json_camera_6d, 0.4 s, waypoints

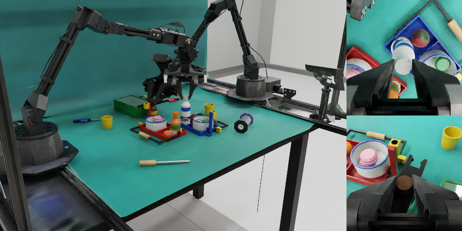R -80 -60 1264, -43 68 -60, -88 -16 45, 20. L 45 -74 1199, 4 85 53, 100 1 -8, 21. Camera 463, 0 -94 -35
{"right": {"position": [-0.080, -0.060, 1.264], "rotation": [-0.204, -0.720, -0.663, -0.881, -0.161, 0.446], "gripper": 0.020}, "left": {"position": [0.045, -0.074, 1.199], "rotation": [0.068, -0.533, 0.843, 0.997, 0.007, -0.076], "gripper": 0.021}}

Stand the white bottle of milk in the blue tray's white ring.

{"right": {"position": [-0.080, -0.060, 1.264], "rotation": [-0.213, -0.717, -0.664, -0.878, -0.157, 0.452], "gripper": 0.011}, "left": {"position": [0.042, -0.064, 1.200], "rotation": [0.075, -0.514, 0.854, 0.997, 0.024, -0.074], "gripper": 0.010}}
